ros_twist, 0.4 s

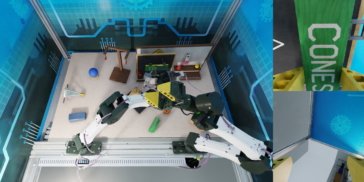R 84 -58 528, 5 89 46, 15 45 -88, 74. L 419 -139 220, 100 6 0, 0 0 100, 45. Camera -158 -4 961, 50 0 -87, -1 -100 -1

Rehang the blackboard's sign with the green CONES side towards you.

right_twist: {linear: {x: 0.000, y: 0.000, z: 0.000}, angular: {x: 0.00, y: 0.00, z: 0.00}}
right_gripper: {position: 0.075}
left_twist: {linear: {x: 0.010, y: -0.002, z: -0.003}, angular: {x: 0.02, y: -0.04, z: -0.02}}
left_gripper: {position: 0.034}
